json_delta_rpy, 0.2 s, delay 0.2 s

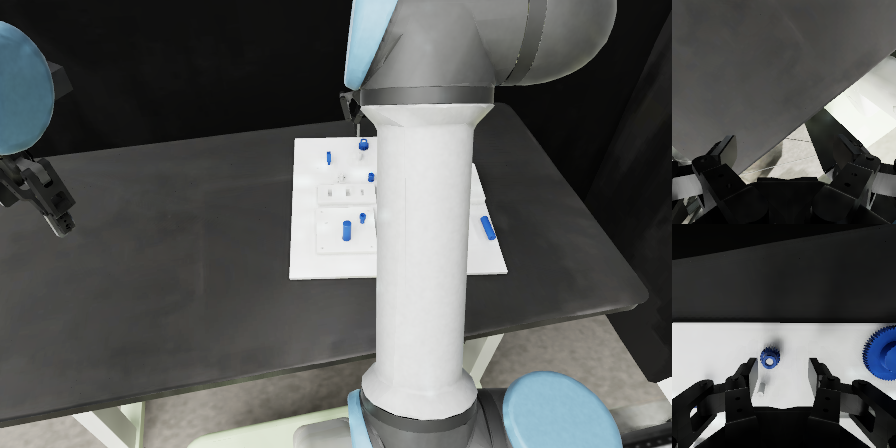R 694 -254 58, 0 0 -100, -19 -98 0, 46. L 324 251 303, 0 1 -100, -67 -74 -1, 85. Camera -111 2 703, 65 -14 -75, -22 -98 0

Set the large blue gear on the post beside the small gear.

{"right": {"position": {"x": -1.1, "y": -1.1, "z": -0.6}}}
